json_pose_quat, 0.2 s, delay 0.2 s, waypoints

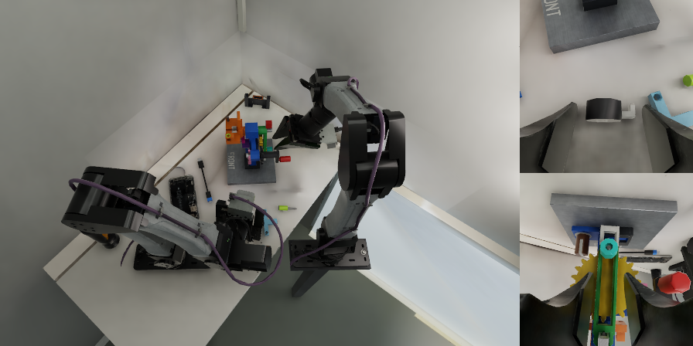R 294 -80 103, 1 45 -89, -100 -8 -5, 32. L 114 19 27, 90 -24 -38, -25 -97 0, 69. Camera -192 -8 837, 47 -2 -88, -2 -100 1
{"right": {"position": [0.294, -0.080, 0.103], "rotation": [0.172, -0.717, 0.658, 0.153], "gripper": 0.032}, "left": {"position": [0.114, 0.019, 0.027], "rotation": [0.071, 0.823, -0.107, 0.553], "gripper": 0.069}}

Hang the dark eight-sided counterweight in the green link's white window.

{"right": {"position": [0.295, -0.080, 0.103], "rotation": [0.171, -0.716, 0.660, 0.152], "gripper": 0.033}, "left": {"position": [0.114, 0.018, 0.027], "rotation": [0.077, 0.824, -0.099, 0.553], "gripper": 0.066}}
